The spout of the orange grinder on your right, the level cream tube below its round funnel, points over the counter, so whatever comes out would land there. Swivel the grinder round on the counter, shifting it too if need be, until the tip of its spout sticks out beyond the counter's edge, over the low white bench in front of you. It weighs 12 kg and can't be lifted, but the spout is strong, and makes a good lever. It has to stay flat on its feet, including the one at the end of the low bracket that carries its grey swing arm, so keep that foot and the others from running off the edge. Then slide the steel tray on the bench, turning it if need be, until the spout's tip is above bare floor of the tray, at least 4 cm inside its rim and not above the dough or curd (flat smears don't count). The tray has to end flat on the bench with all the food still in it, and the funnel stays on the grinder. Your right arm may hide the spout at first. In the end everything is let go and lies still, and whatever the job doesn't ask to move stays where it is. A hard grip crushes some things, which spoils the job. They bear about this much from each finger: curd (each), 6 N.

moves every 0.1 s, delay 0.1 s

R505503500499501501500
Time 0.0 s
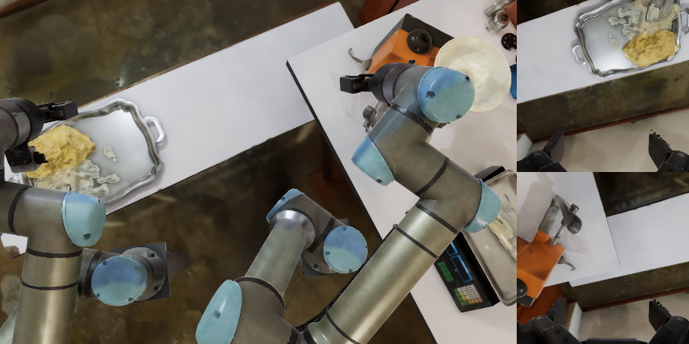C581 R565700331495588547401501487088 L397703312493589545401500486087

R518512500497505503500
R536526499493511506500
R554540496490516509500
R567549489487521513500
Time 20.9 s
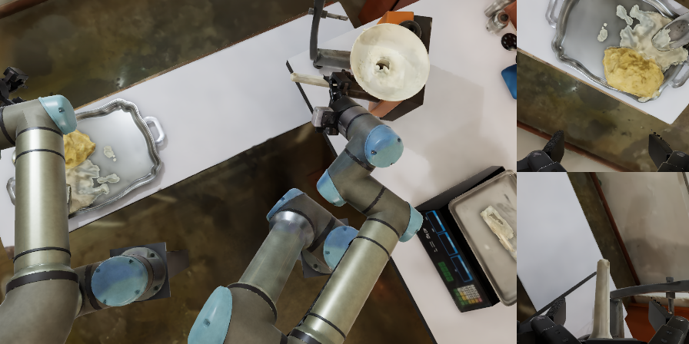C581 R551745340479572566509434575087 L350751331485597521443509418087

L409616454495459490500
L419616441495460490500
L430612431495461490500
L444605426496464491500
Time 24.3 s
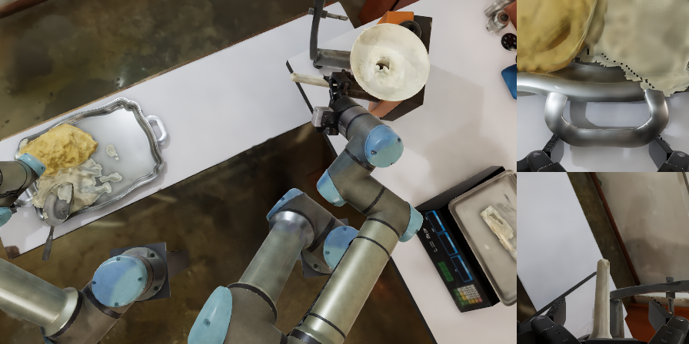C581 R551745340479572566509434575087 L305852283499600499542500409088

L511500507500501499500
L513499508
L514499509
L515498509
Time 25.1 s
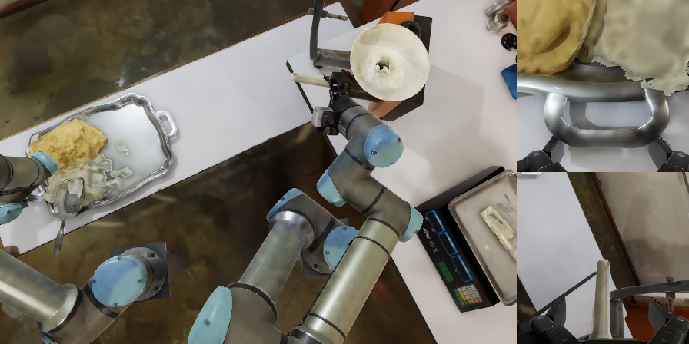C581 R551745340479572566509434575087 L314853288500600499541499409087

L514499509
L515498510
L515498509500501500500
L514498509
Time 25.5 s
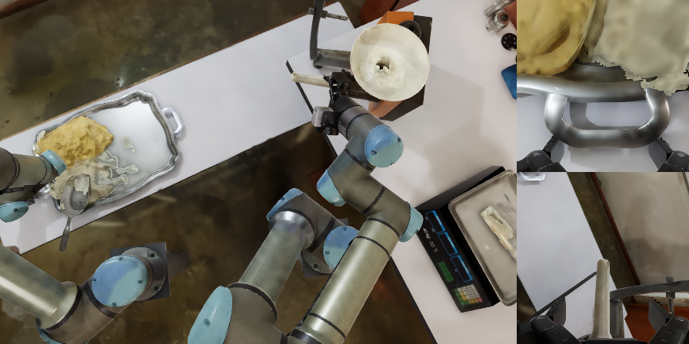C581 R551745340479572566509434575087 L319853291500600499541500409087

L514499509
L514499509
L514499509
L514498509500501500500
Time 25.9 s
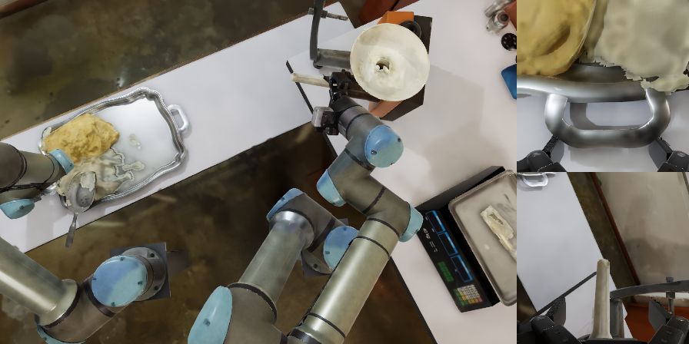C581 R551745340479572566509434575087 L324853294500600499540499408087

L514498510
L515498510
L514499509
L514499509501501500500
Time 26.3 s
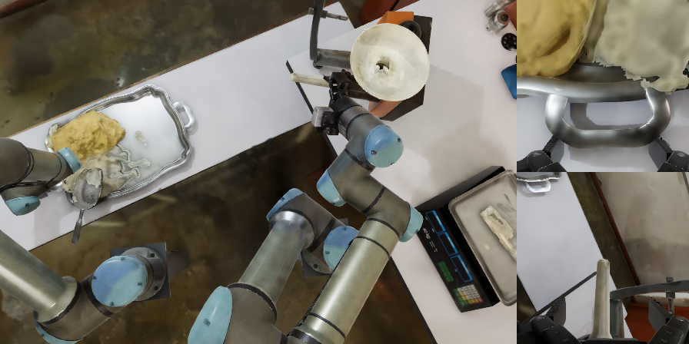C581 R551745340479572566509434575087 L329853297500600499539499408087

L514499509
L515499509
L515498509
L515498509
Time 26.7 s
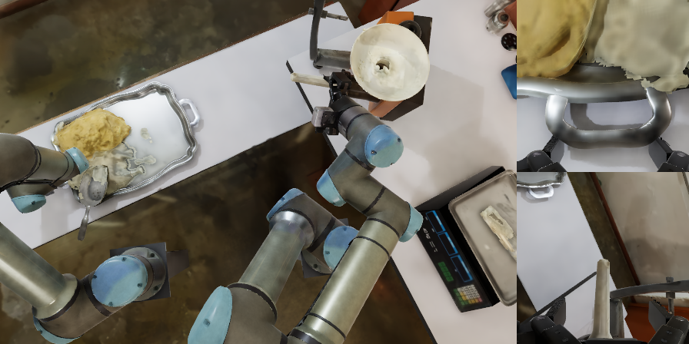C581 R551745340479572566509434575087 L334853300500600499539500408087

L514498509500501500500
L514499509
L513499508
L513499507
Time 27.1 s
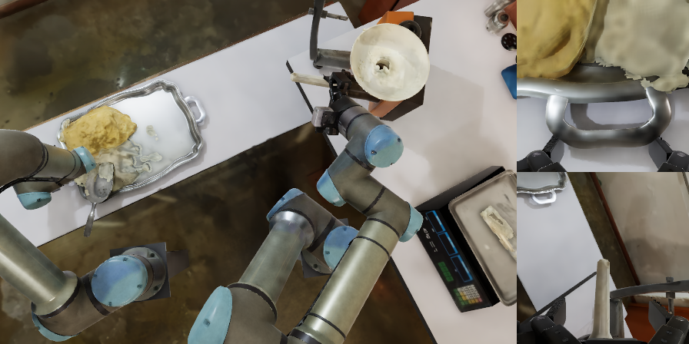C581 R551745340479572566509434575087 L339853303500600499538499408087

L511499507
L511499507
L509499506501501500500
L509500505
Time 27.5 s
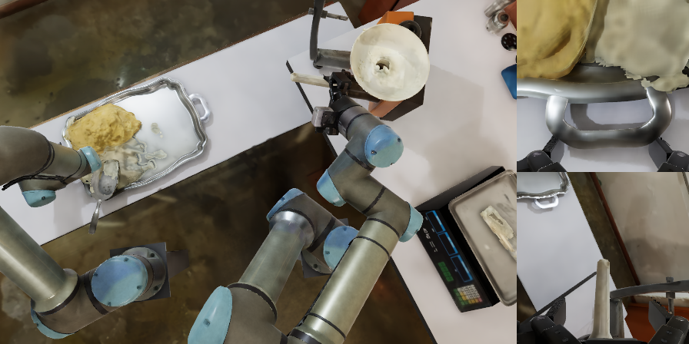C581 R551745340479572566509434575087 L343853305500600499538499407087

L508500505
L508501505
L505501503
L505501502
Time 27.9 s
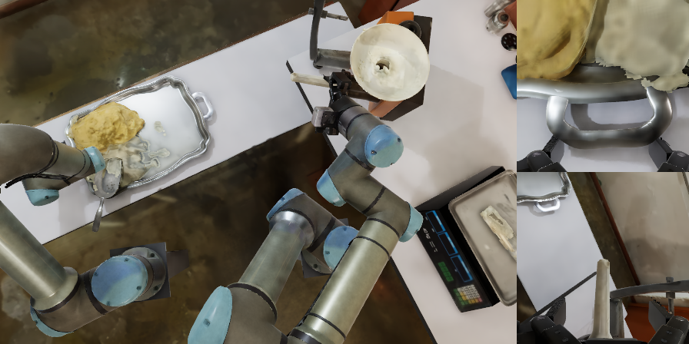C581 R551745340479572566509434575087 L346853306499600500537500407087

L505501501
L506502502
L505502502
L505502502
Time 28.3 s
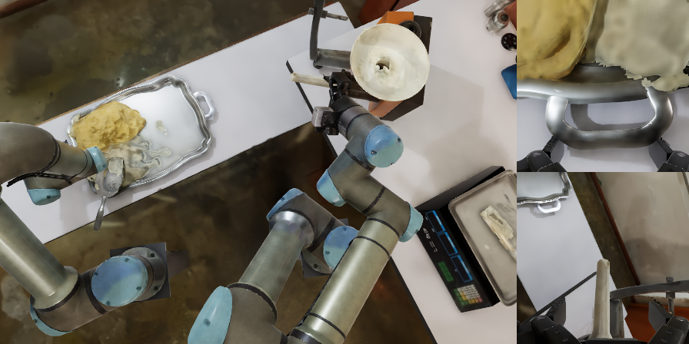C581 R551745340479572566509434575087 L347853307499600500537500407088

L505501502
L504502501
L504502501
L504502501
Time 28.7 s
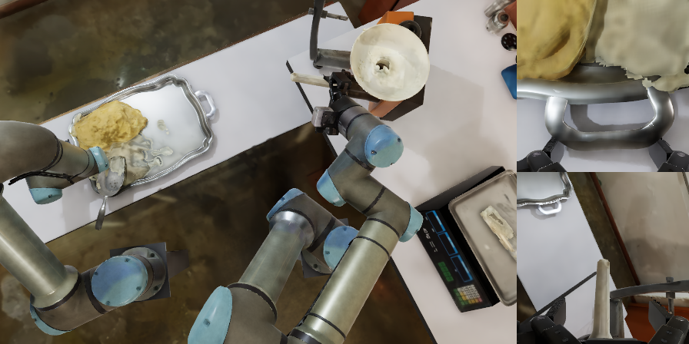C581 R551745340479572566509434575087 L348854308499600500537500407088

L504501501
L504501501
L504501501
L502500500
